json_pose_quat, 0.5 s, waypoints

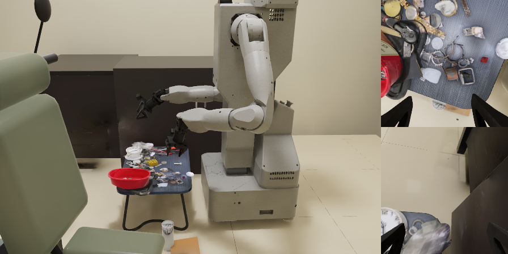R 588 -309 243, 77 -11 -63, 0 -98 18, 89. L 372 151 162, 25 -16 -96, -95 -21 -22, 64. Base. Head 0 75. Camera 399 1864 943, -6 -94 -34, -100 7 0
{"right": {"position": [0.588, -0.309, 0.243], "rotation": [0.080, 0.901, 0.038, 0.424], "gripper": 0.089}, "left": {"position": [0.372, 0.151, 0.162], "rotation": [0.020, -0.764, 0.628, -0.148], "gripper": 0.064}, "base": [0.000, 0.000, 0.000], "head": [0.000, 1.305]}

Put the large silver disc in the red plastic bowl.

{"left": {"position": [0.285, 0.096, 0.122], "rotation": [-0.004, -0.586, 0.810, 0.001], "gripper": 0.060}}
